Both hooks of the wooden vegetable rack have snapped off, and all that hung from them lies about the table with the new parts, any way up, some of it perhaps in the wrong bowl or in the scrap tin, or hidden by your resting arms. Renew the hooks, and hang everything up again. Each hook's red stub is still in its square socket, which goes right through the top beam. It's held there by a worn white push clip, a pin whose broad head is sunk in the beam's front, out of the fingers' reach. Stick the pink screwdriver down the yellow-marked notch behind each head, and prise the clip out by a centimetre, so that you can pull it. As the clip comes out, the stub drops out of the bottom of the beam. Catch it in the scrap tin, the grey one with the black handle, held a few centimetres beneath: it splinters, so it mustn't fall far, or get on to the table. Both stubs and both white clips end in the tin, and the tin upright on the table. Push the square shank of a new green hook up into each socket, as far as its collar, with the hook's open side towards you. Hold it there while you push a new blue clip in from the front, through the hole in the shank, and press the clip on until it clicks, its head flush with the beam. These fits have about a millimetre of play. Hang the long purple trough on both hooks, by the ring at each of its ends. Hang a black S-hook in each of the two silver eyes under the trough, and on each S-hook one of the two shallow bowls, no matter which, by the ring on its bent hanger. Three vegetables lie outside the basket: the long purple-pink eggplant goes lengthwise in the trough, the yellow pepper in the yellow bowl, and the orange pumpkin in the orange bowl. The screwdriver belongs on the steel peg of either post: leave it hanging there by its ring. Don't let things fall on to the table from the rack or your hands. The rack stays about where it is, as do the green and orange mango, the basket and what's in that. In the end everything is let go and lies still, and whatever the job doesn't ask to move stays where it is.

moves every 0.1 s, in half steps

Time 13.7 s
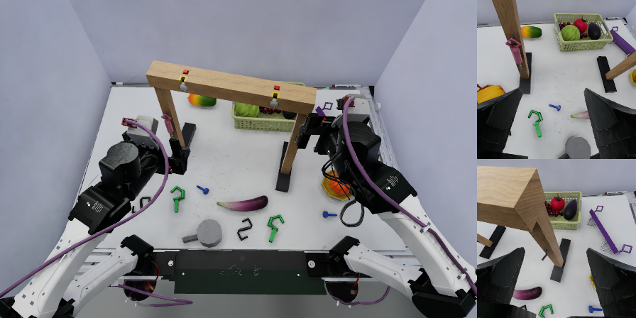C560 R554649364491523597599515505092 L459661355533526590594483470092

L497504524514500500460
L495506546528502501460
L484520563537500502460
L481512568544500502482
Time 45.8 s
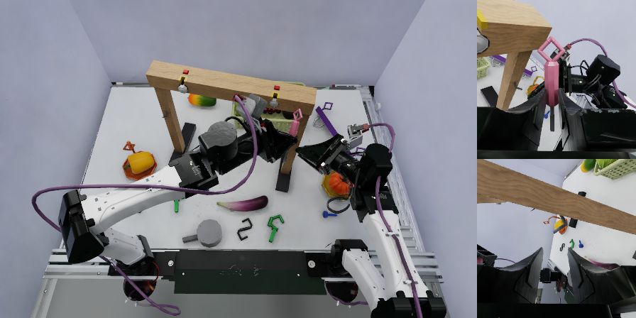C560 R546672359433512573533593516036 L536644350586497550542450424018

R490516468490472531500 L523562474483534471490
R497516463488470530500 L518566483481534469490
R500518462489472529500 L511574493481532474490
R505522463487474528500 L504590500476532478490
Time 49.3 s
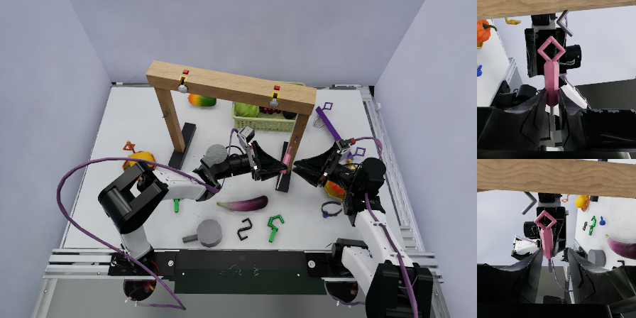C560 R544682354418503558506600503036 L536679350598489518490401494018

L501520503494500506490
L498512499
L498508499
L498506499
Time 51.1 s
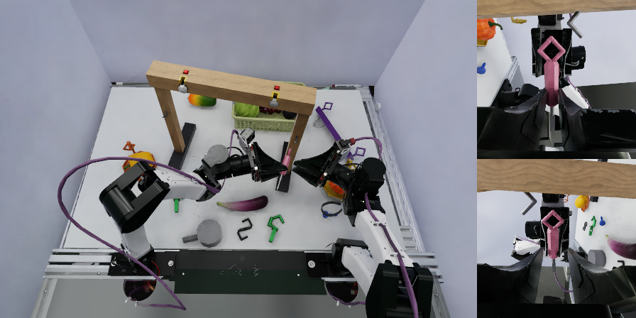C560 R543682354418503558506600503036 L536681350598491518492400496018

R486490519501508498500
R486490522503508499500
R489488526503506499500
R485486524
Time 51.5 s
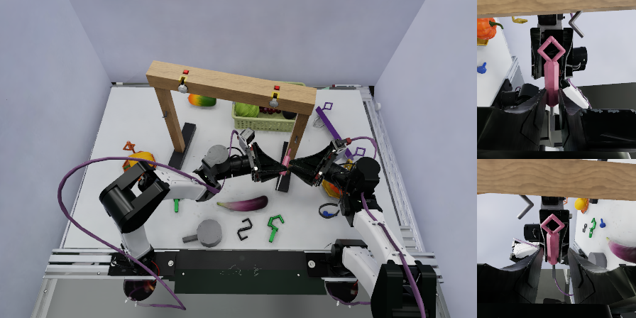C560 R541683355419504559506600502036 L536682350598491518492400496018

R485484524
R484480521
R484478521506500501500
R486478519
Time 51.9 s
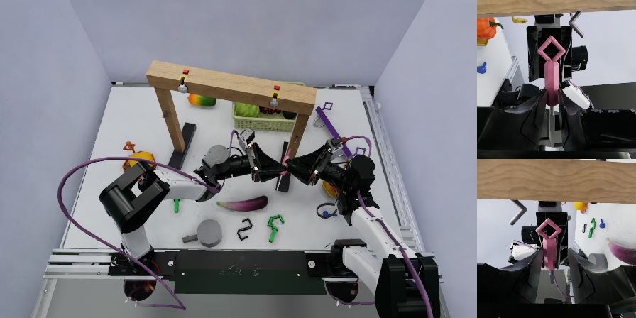C560 R538684356419505558506600500036 L536682350598491518492400496018

R491478518
R496474514507502500500
R497474512507502500500
R498476511507502500500
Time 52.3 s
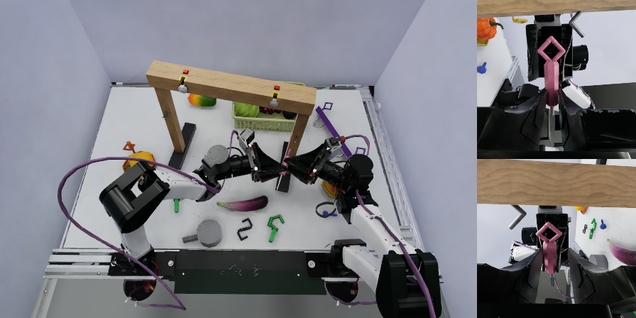C560 R538683357419505559506600500036 L536682350598491518492400496018

R498478511506502499500
R498480511
R497480508
R497480508
R497480508
R497482508
R497480508
R497482508
R497482508
R497482508
R497482508
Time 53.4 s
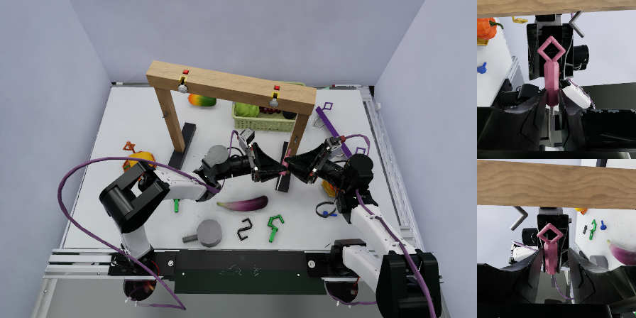C560 R538683358419505559506600501036 L536682350598491518492400496018

R497482508
R499484506
R500492504
hold
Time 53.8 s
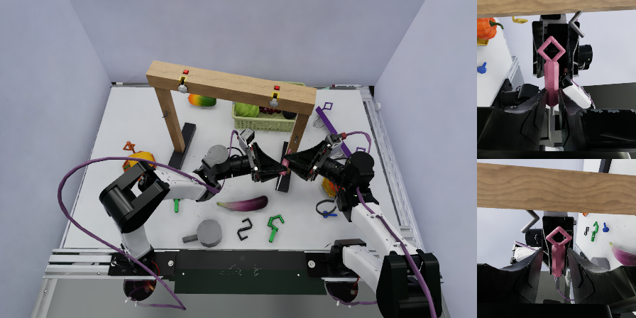C560 R538680358420503559506600503036 L536682350598491518492400496018

hold
hold
hold
R500502500500500500464
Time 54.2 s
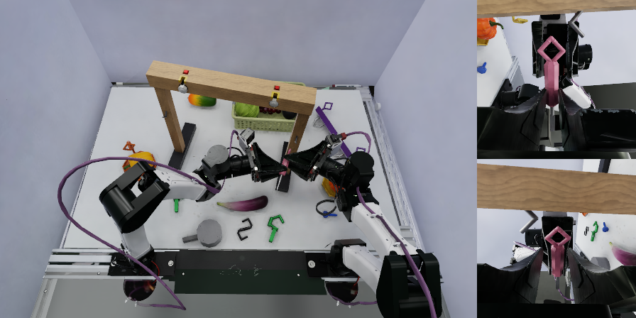C560 R538681358420504559506600502030 L536682350598491518492400496018

R500500500502500501464
R500500500502500501478
R500498500502500501484
R500498500502498501484
R500498500502498501484
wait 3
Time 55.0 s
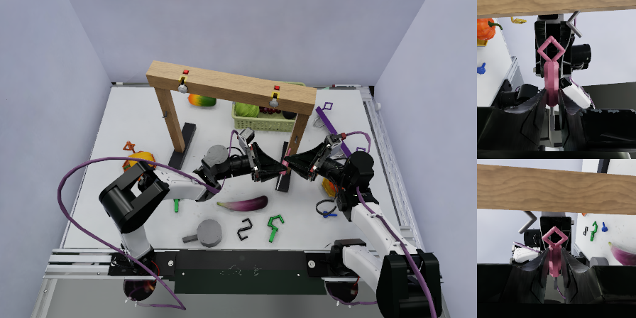C560 R538681359420504559507600502017 L536681350598491518491400496018

hold
hold
L500500500500500500514
L500500500500500500513
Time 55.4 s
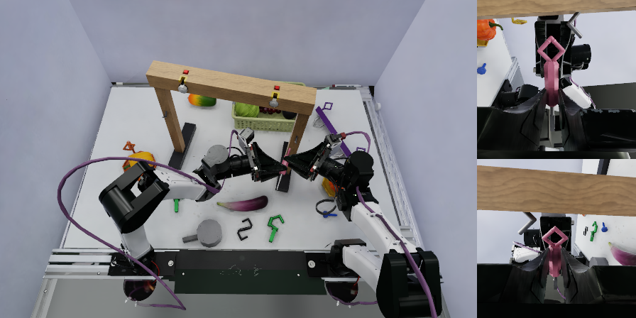C560 R538681359419504559507600503017 L536681350598491518492400496023

L500500500500500500511
hold
hold
hold
L478502493501502498500
